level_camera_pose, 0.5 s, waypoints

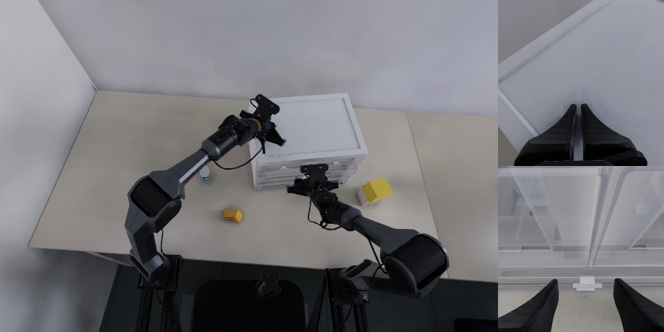R 213 858 387, -6 72 70, 99 -1 10, 56. L 86 726 511, 48 69 54, 75 1 -66, 3. Camera 969, 2 89 45, 100 -2 0
R553714347494572570599499510056 L522681378548569554575501434003

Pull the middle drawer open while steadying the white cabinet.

R553715347493572569599500510014 L521690379549567556575500434003
